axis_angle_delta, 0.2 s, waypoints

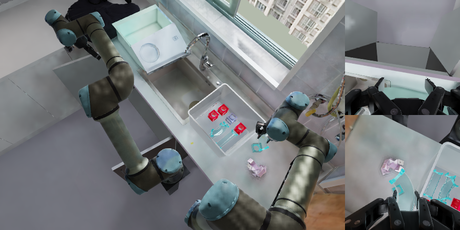R 431 22 913, -13 -6 -99, -43 90 0, 40. L 36 976 898, 33 -18 -93, -5 98 -20, 88. Camera -132 8 1928, 26 34 -91, 80 -60 0

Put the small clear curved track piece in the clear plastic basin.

right position: -2.4 4.9 3.6; rotation: 0.09 0.03 -1.00 5.0; gripper: 0.0
left position: 0.0 0.0 0.0; rotation: 0.02 -0.23 0.97 0.1
